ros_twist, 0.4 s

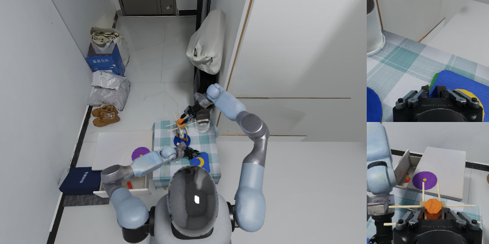R 595 17 275, -18 69 -70, 97 25 0, 32. L 480 -101 18, 26 -71 -66, -90 -42 9, 18. Camera -81 20 1327, 54 -1 -84, -5 -100 -2

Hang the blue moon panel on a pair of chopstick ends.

right_twist: {linear: {x: 0.000, y: 0.000, z: 0.000}, angular: {x: 0.00, y: 0.00, z: 0.00}}
right_gripper: {position: 0.000}
left_twist: {linear: {x: 0.005, y: -0.007, z: 0.008}, angular: {x: -0.02, y: -0.01, z: 0.00}}
left_gripper: {position: 0.018}
